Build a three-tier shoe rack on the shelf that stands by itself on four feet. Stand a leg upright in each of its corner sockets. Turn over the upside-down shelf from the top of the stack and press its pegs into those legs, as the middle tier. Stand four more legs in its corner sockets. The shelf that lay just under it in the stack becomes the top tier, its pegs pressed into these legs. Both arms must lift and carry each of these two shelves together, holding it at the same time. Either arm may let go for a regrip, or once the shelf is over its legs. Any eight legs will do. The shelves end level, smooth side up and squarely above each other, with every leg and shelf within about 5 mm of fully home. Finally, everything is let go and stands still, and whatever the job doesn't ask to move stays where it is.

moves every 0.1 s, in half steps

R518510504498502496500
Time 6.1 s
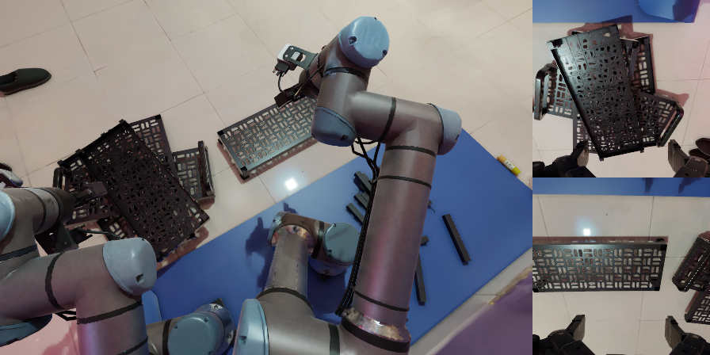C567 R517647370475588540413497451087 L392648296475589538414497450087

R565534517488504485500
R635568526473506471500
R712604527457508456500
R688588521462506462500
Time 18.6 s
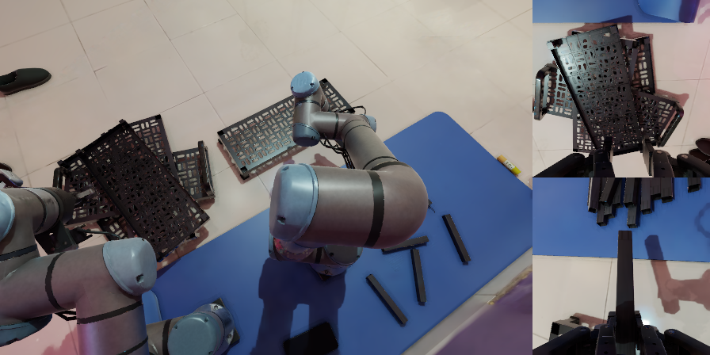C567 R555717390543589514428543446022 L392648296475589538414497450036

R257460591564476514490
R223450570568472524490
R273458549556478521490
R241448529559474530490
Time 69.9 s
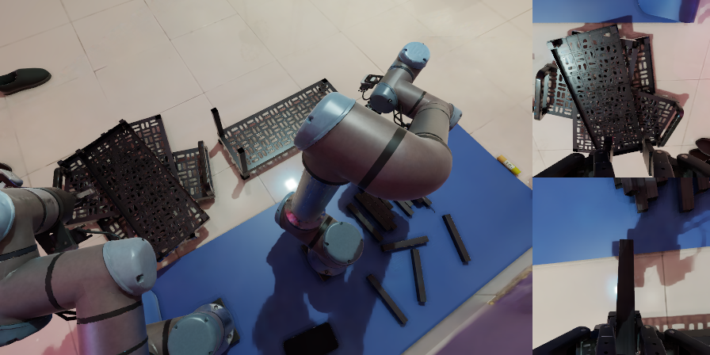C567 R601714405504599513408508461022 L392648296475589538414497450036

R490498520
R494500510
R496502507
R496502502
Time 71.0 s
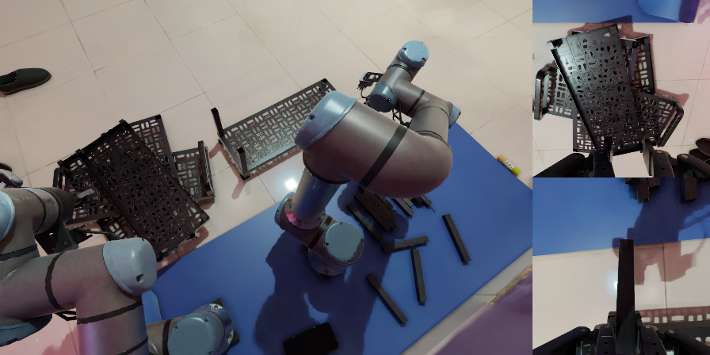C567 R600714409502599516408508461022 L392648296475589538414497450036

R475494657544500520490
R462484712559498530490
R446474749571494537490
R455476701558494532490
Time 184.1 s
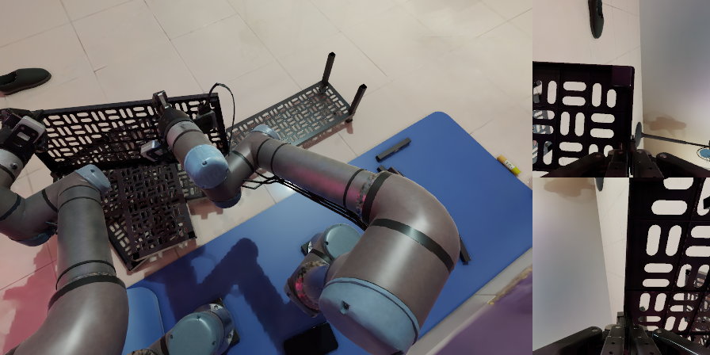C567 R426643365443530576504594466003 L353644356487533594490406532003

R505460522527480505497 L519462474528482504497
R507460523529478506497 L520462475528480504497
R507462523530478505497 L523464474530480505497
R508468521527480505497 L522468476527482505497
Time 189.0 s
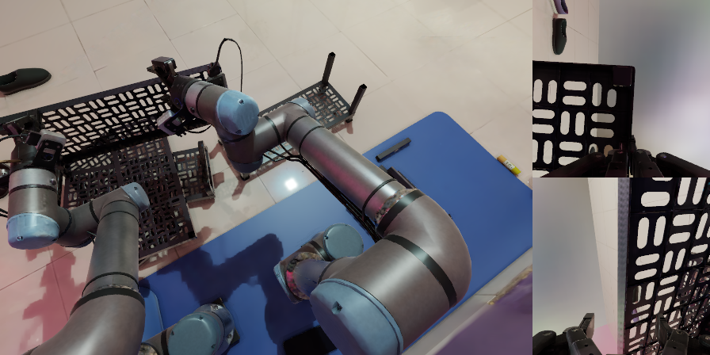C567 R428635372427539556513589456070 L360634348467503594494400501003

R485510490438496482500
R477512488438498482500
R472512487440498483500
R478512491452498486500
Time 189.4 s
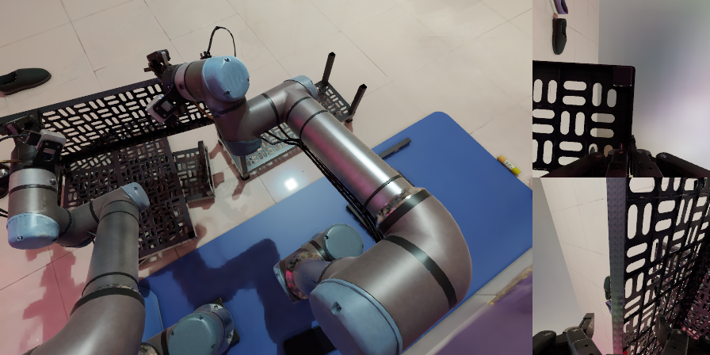C567 R426636371429555544519576438070 L360634348467503594494400501003

R476510490456498487500
R476510490460498489500
R476510490461498490500
R479508492469498493500
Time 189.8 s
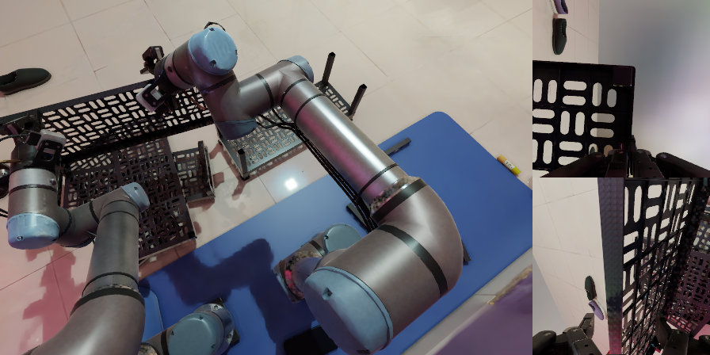C567 R423638370432565533524562425070 L360634348467503594494400501003

R481506493472498492500
R481506493472498492500
R481506493472498492500
R481506493472498492500
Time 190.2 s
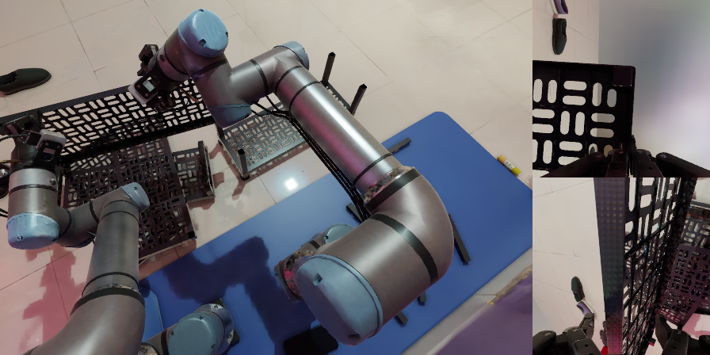C567 R421639369434572523526550418070 L360634348467503594494400501003

R484504495478498493500
R484504495478498493500
R486504496480498494500
R486504496480498494500
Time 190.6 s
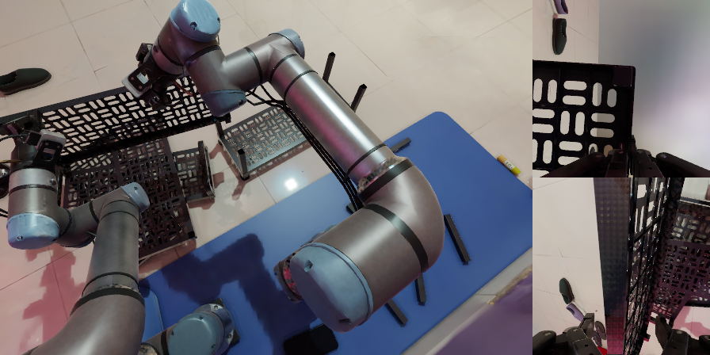C567 R419639368436575515528541413070 L360634348467503594494400501003

R487504494480498494500
R489502495480498494500
R490502496482498496500
R492502497483500497500
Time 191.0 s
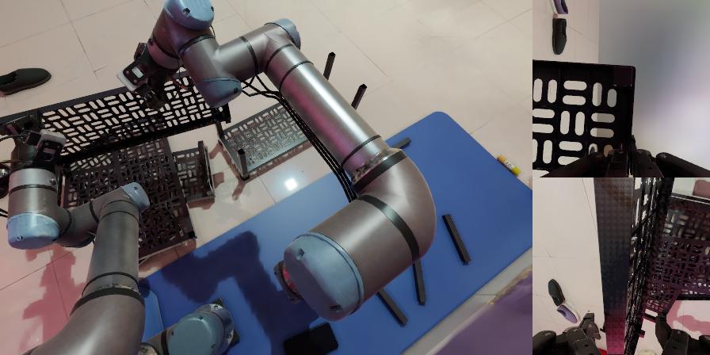C567 R417640368437577509530534411070 L360634348467503594494400501003

R492502497484500495500
R493502500484500495500
R493502500484500495500
R494502499482498496500
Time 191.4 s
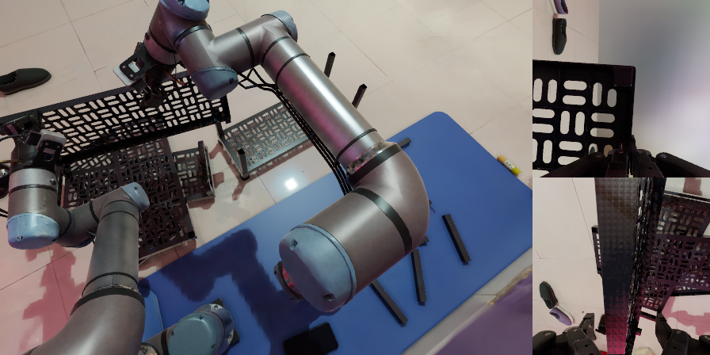C567 R417640367439579504531528409070 L360634348467503594494400501003

R494502499482498496500
R494502499482498496500
R494502499482500496500
R494502499475498494500
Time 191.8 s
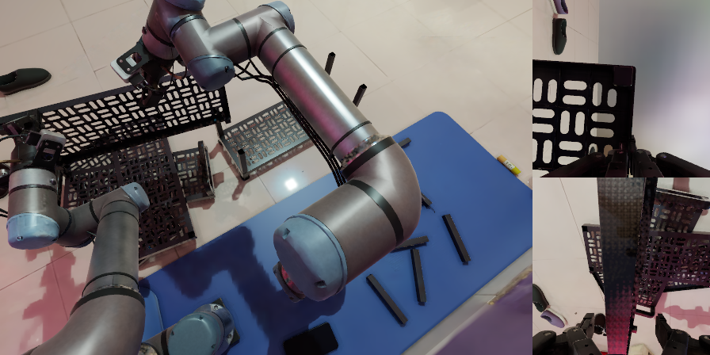C567 R416640367440580497532520407070 L360634348467503594494400501003

R492502497468498491500
R494502499466498490500
R497500498472498492500
R498500499483500494500
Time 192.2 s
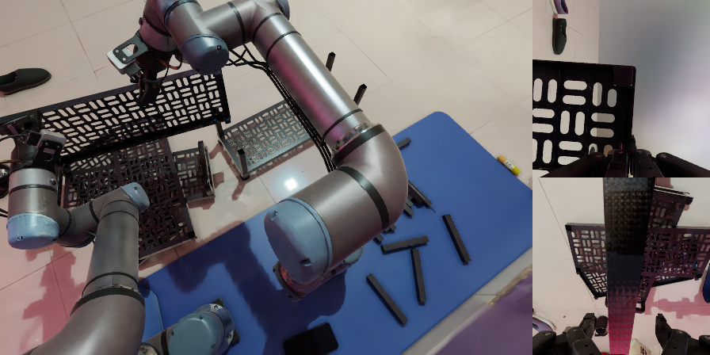C567 R415641367443581485533506406070 L360634348467503594494400501003

R500500500490500496500
hold
hold
hold
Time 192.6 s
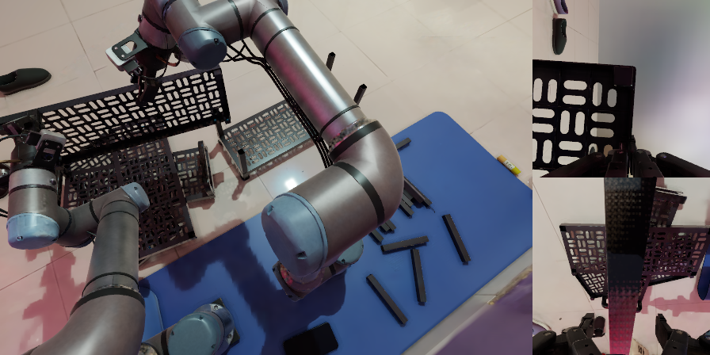C567 R415641367444581483533503406070 L360634348467503594494400501003

hold
hold
hold
hold
R500500500500500500460
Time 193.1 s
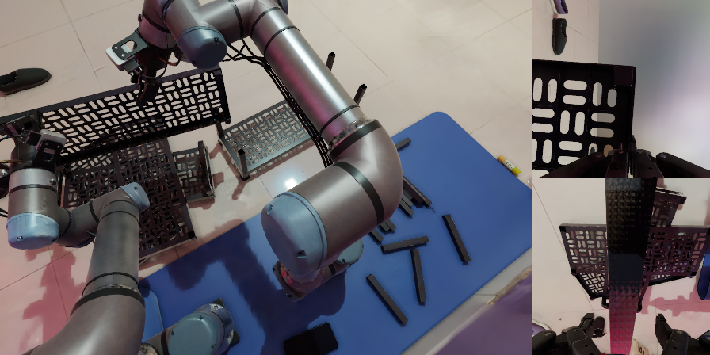C567 R415641367444581483533503406070 L360634348467503594494400501003

R500500500500500500460
R500500500500500500460
hold
R500500500500500500460
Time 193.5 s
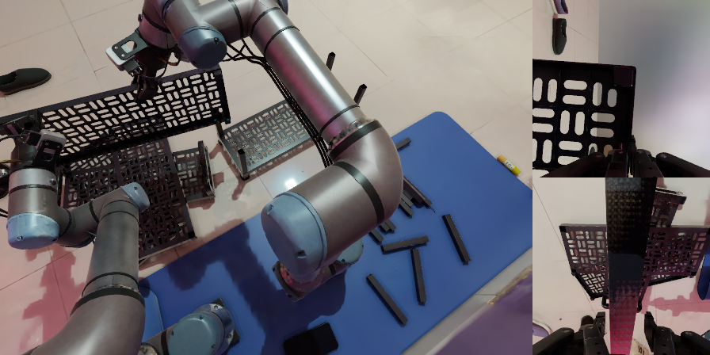C567 R415641367444581483533503406039 L360634348467503594494400501003

R498500499500500500460
R498500499500500500468
R498500499500500500470
R498500499500500500474
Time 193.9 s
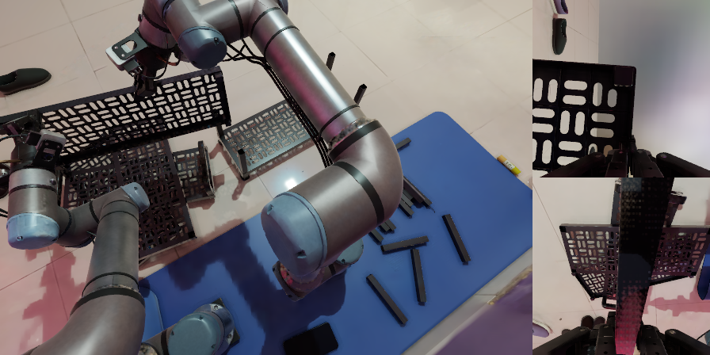C567 R415641367444581483533503406022 L360634348467503594494400501003

R500500500500500500478
R500500500500500500478
R500500500500500500478
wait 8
L501500498500500500540
L501500498500500500540
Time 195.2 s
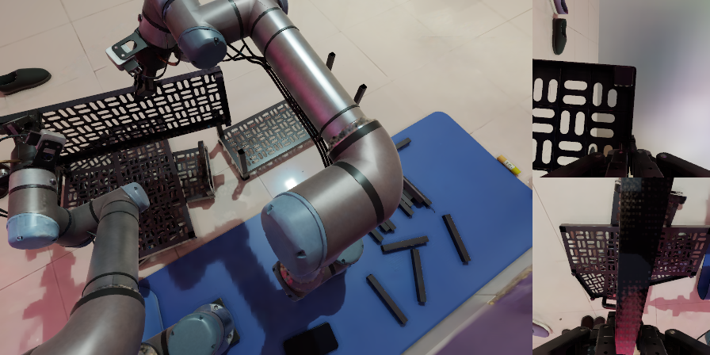C567 R415641367444581483533503406022 L360634348467503594494400501003

L501500498500500500540
L500500500500500500540
L500502500500500500530
L500502500500500500515
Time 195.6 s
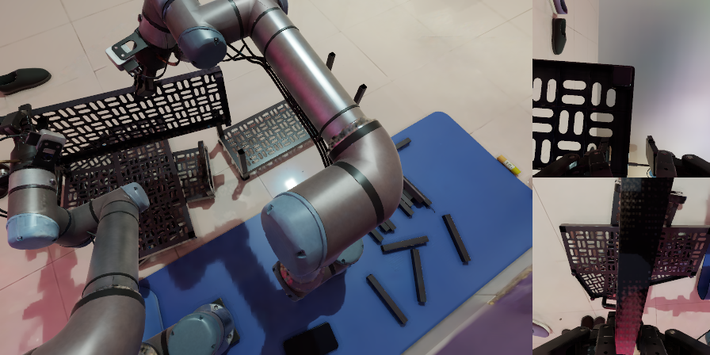C567 R415641367444581483533503406022 L360633348467502594494400500043

hold
hold
hold
hold
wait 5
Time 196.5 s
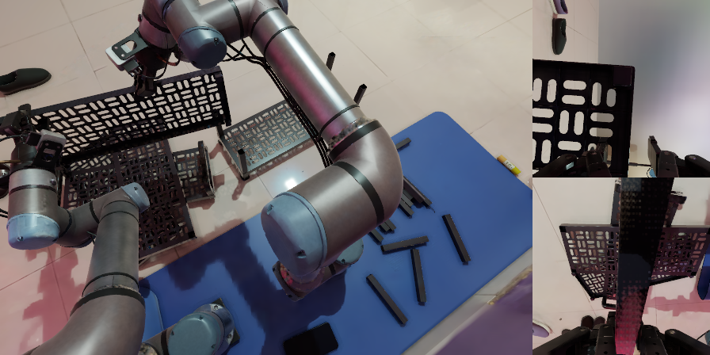C567 R415641367444581483533503406022 L360634348467502594494400500048

L500502500488506490522
L502502501475512480522
L501500498463518472522
L502498497457520466521
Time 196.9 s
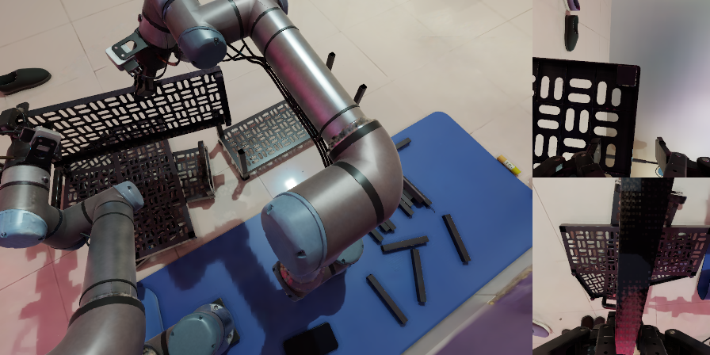C567 R415641367444581483533503406022 L360635349470510595489401507063

L502498497452522463506
L503498495451522462500
L503500495449524461500
L501500494449524461500
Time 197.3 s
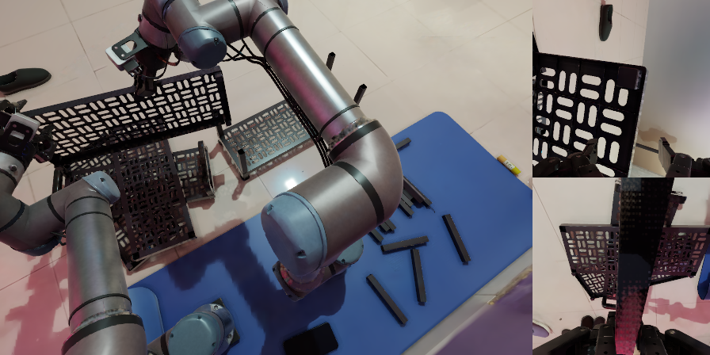C567 R415641367444581483533503406022 L360636349482533593476407529070

L501500494450524459500
L500502493450524459500
L500504493450522459500
L497508493451522462500
